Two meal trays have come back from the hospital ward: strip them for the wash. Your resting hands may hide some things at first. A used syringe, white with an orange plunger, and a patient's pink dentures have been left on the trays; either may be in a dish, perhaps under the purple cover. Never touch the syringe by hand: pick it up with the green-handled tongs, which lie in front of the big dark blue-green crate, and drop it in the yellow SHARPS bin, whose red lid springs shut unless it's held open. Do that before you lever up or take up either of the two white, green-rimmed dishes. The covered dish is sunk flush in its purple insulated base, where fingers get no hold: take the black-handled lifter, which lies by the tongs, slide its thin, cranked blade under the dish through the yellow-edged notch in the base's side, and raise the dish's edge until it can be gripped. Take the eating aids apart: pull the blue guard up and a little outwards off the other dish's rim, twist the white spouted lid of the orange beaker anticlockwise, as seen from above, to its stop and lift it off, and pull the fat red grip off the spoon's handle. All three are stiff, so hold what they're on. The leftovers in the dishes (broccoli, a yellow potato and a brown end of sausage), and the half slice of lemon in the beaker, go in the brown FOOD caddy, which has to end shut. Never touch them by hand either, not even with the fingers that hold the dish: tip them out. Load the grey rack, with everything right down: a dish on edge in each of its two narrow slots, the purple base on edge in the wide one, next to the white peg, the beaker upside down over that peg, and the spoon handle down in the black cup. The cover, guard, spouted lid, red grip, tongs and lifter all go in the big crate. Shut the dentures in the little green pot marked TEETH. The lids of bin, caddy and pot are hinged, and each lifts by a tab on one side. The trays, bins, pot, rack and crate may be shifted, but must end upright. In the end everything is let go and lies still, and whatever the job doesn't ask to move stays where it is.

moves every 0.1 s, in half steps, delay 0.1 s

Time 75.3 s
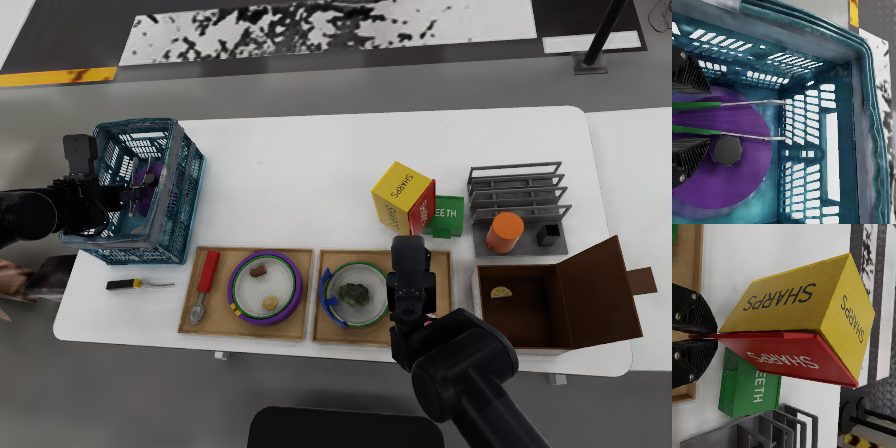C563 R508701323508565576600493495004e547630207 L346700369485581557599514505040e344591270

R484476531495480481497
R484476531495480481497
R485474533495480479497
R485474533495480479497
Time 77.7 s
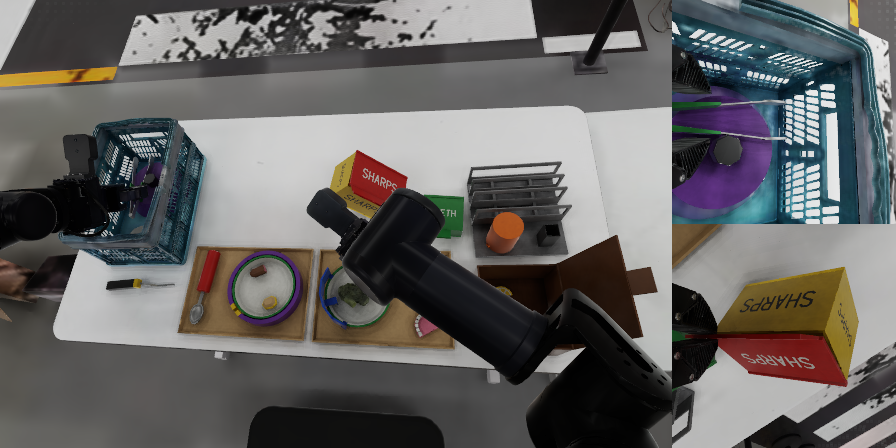C563 R501692339516574565563442551004e544621249 L346700369485581557599514505040e344591270

hold
hold
hold
hold
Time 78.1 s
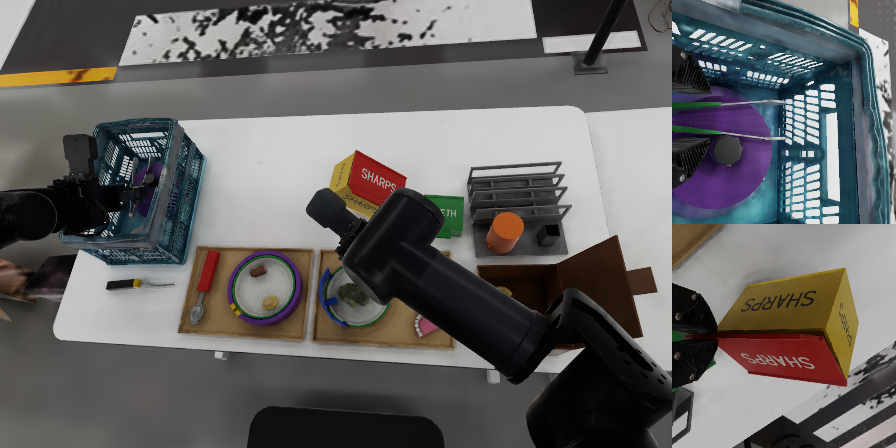C563 R500692339516574565563442551004e544621249 L346700369485581557599514505040e344591270

hold
R493498505501490490497
R485498508503478479497
R481496511504474475497
R481498509504474473497
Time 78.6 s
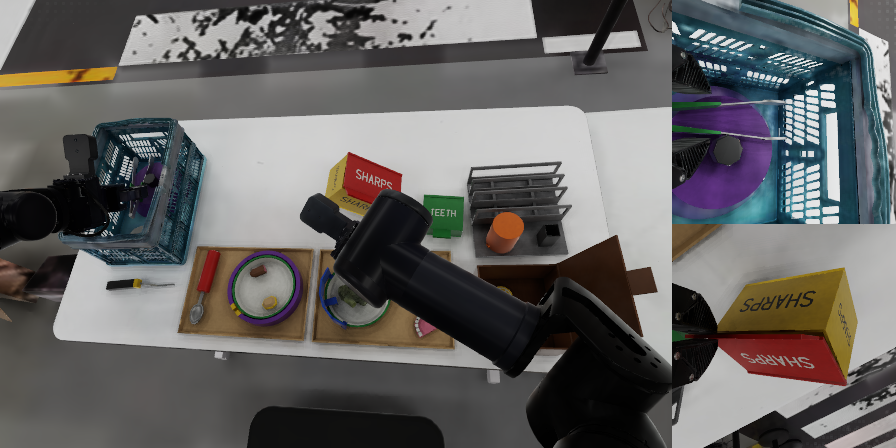C563 R499691340516572568553436556004e543619252 L346700369485581557599514505040e344591270

R481498509504474473497
R481498509504474473497
R483500507504476475497
R481500507506476475497
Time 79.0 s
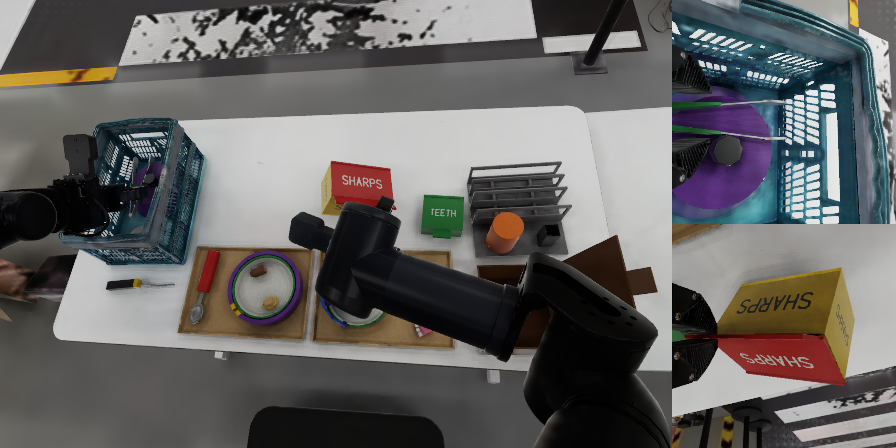C563 R495691342517566573530426561004e541615258 L346700369485581557599514505040e344591270

R482502505506476475497e485472537
R482502505506476475497e485472537
R485500506509476476497
R486502504509476476497
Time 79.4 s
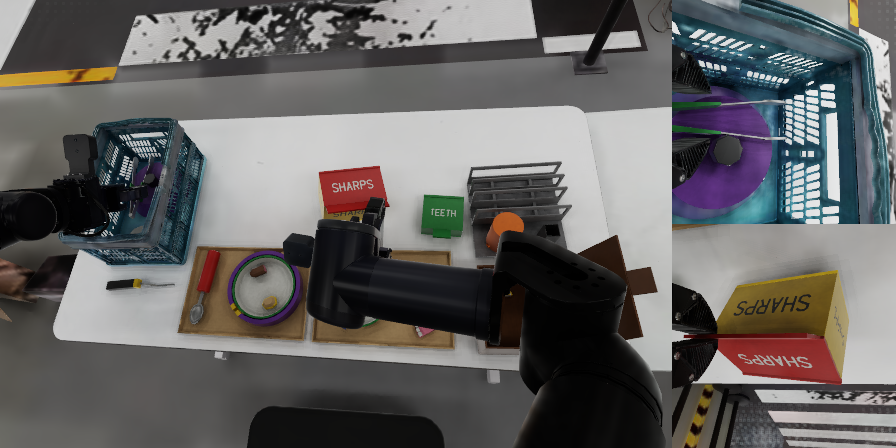C563 R491691343514559579504420559004e538611265 L346700369485581557599514505040e344591270

R486502504509476476497
R486502504509478476497
R486504504509478476497
R486502504509478476497
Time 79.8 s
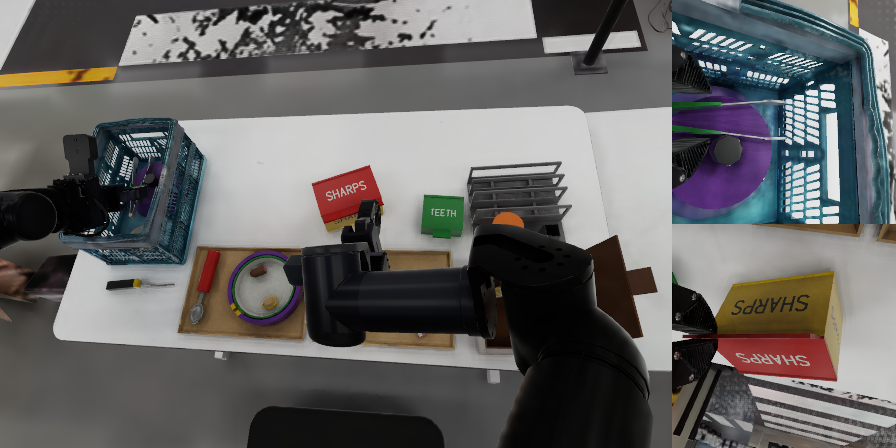C563 R489691344510552585481417553004e535609268 L346700369485581557599514505040e344591270

R492504499504486485531
R499510494499494494531
R502504498500498500525
R503496504502500500510
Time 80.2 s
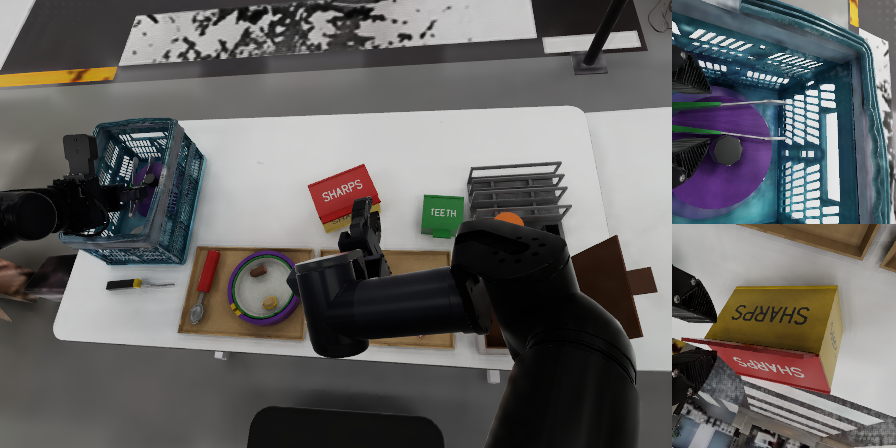C563 R487692343508550586473418550028e533608270 L346700369485581557599514505040e344591270

R503496504
R501496504
R498496502
hold
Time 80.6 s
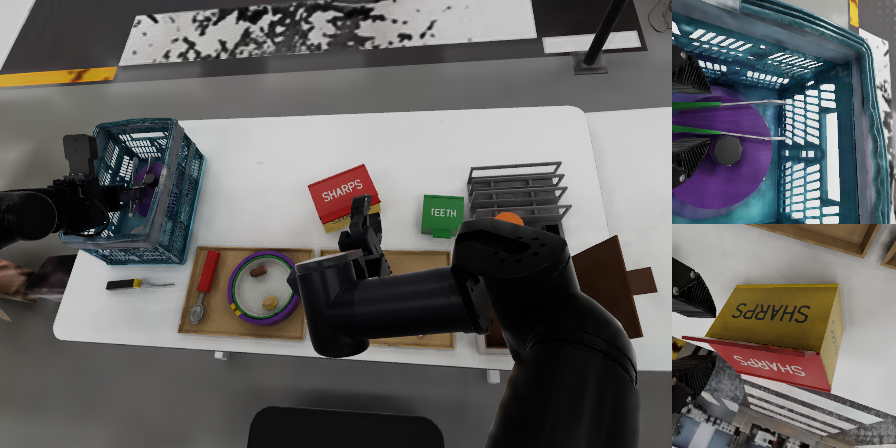C563 R488692344508550586473418550034e534608270 L346700369485581557599514505040e344591270

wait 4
R524488486501504504500
R546474471501506508500
R544480471499506508500
R529494478500510516500
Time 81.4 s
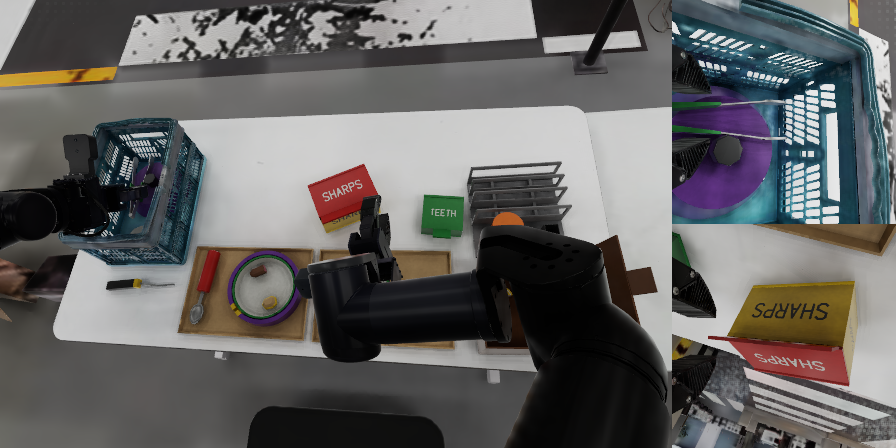C563 R493689341509549587477416550034e540607267 L346700369485581557599514505040e344591270

R523502480500516526500
R531510477498522531500
R526508482501522532500
R524512482501522532500
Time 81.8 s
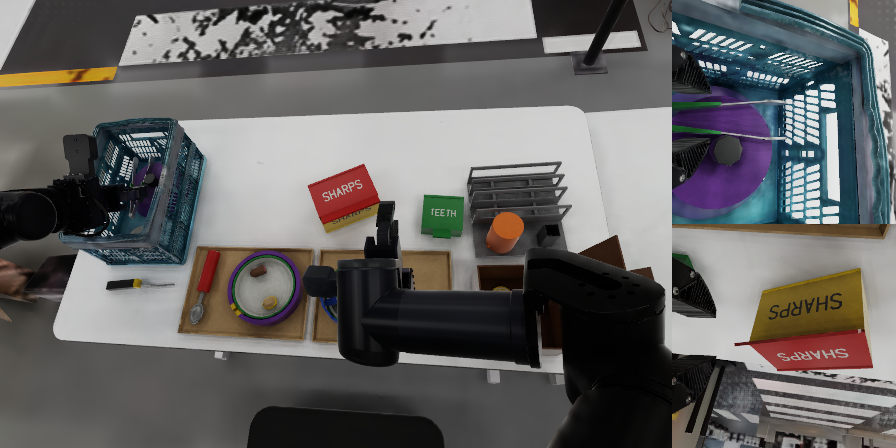C563 R499689337510550586501414550034e548610258 L346700369485581557599514505040e344591270

R526514482501524532500
R524516482501524534466
R522516483501524534466e523508462
R524516484501524532476e521506465
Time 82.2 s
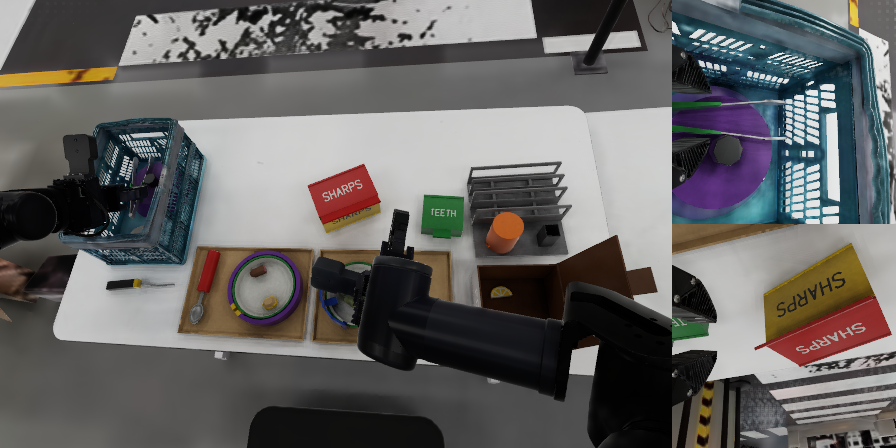C563 R502691334511552585526416548015e553613250 L346700369485581557599514505040e344591270

R524514486503524532494
R526516484501524532500
R526518484501524532500
R526516486501524532500
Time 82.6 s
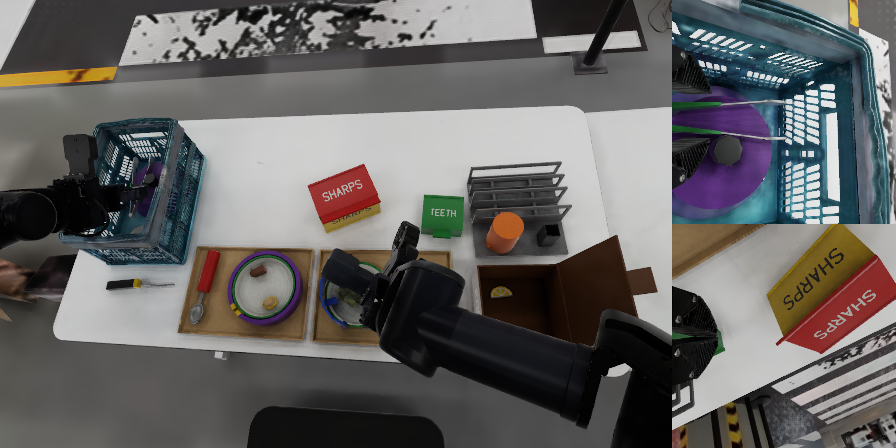C563 R506694331512553584553425540000e557614242 L346700369485581557599514505040e344591270

R528518484501524532500
R528516484501524532500
R526518484501524532500
R526516484501524532500
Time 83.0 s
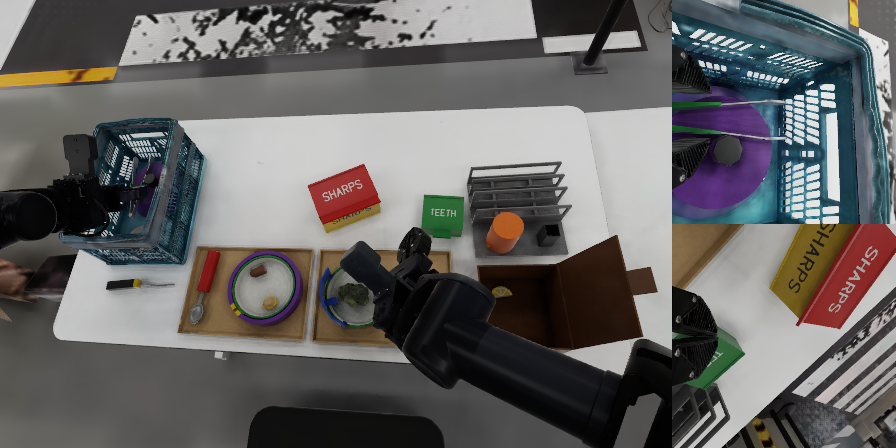C563 R510697328513556582577443527000e560614235 L346700369485581557599514505040e344591270

R526518484501524532500
R526518484503524532500
R526518482501524532500
R525520480501524532500
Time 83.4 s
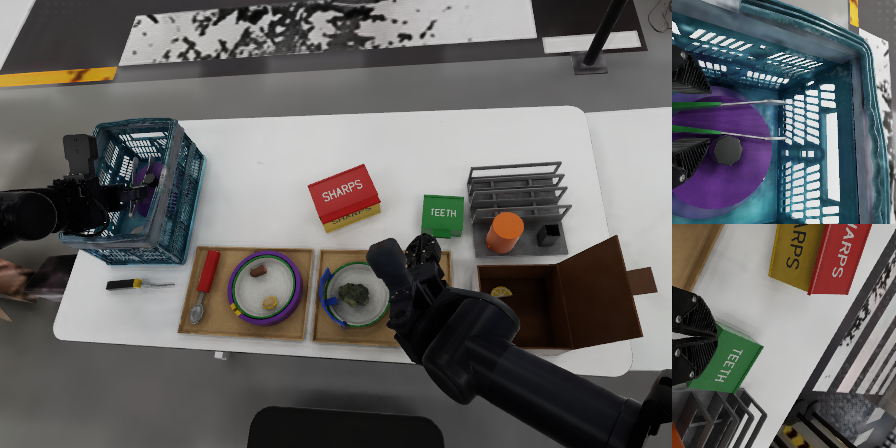C563 R514699326513557581591460514000e562615229 L346700369485581557599514505040e344591270

R526516484501524532500
R522518483500520530500
R521514489502518524500e500506470
R518512487501516520500e498508474
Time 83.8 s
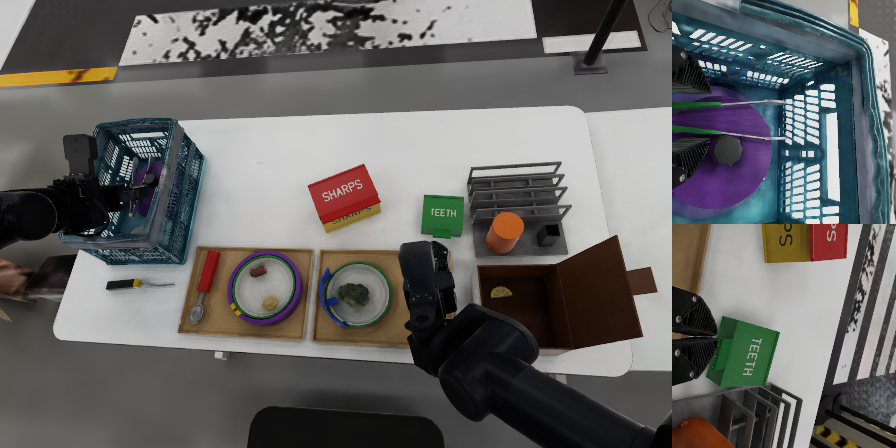C563 R518701323512559580598481499000e563615224 L346700369485581557599514505040e344591270

R509508493500508512500
R507508495499506510500
R511506494500510514500
R513510490501514518500
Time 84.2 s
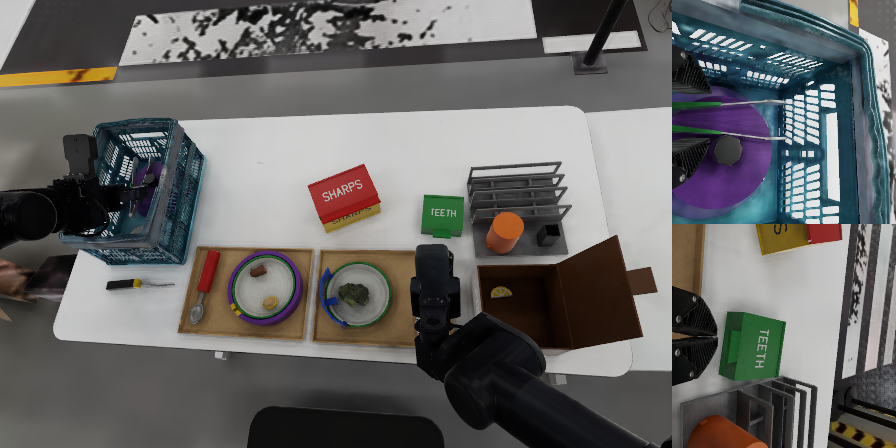C563 R520703322512560579599492492000e563616220 L346700369485581557599514505040e344591270

R513510492500512516500
R507506495499506508500
hold
hold
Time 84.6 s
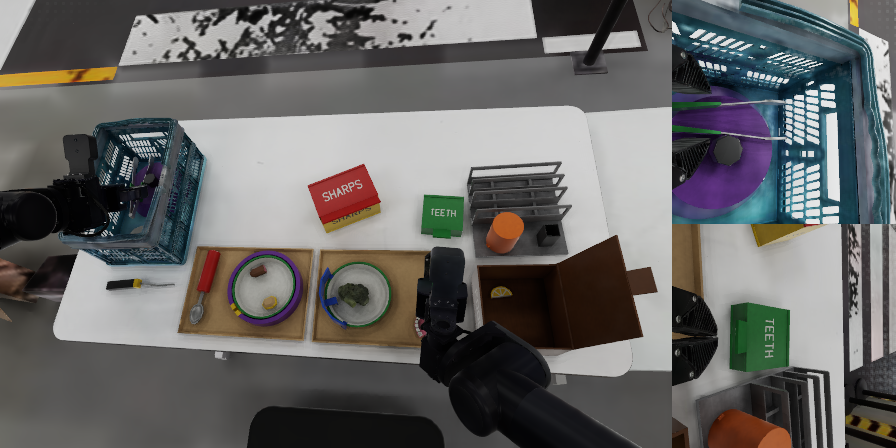C563 R521704320512561578599500485000e562617219 L346700369485581557599514505040e344591270

hold
R503518520
R506534542
R510528551
R511512549
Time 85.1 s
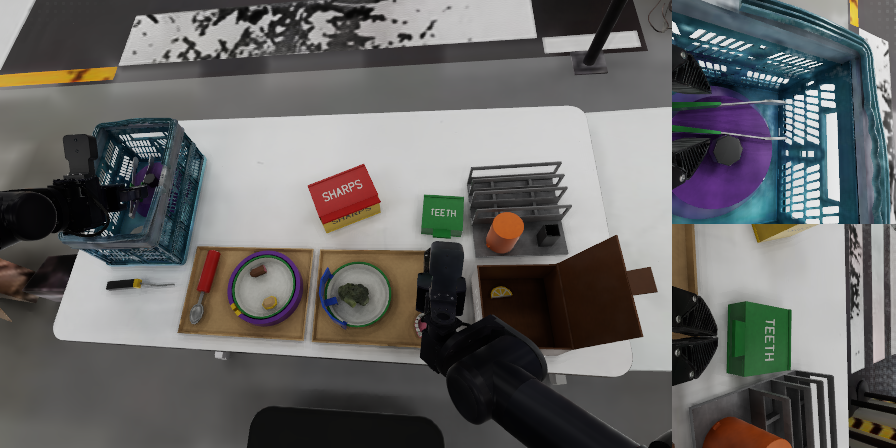C563 R522708325511562578599500486000e560619220 L346700369485581557599514505040e344591270

R510478539
R506452527
R504436530
R501438534
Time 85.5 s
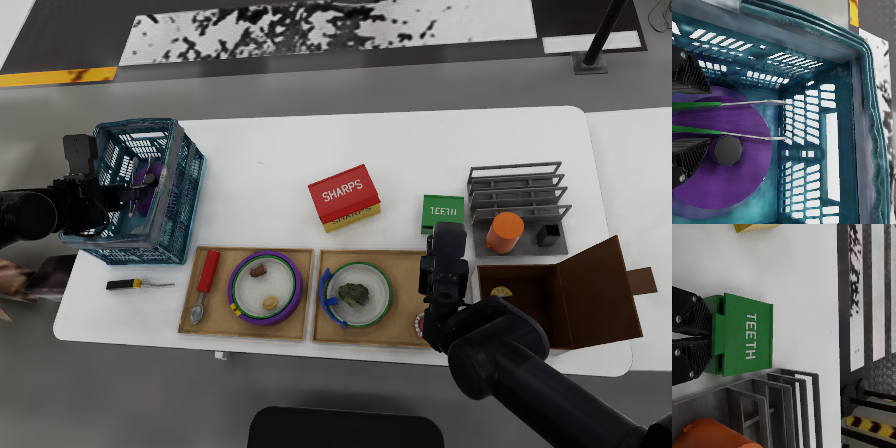C563 R523704331512562578599500485000e560618224 L346700369485581557599514505040e344591270

R504442542
R507448546
R508454553
R509460559
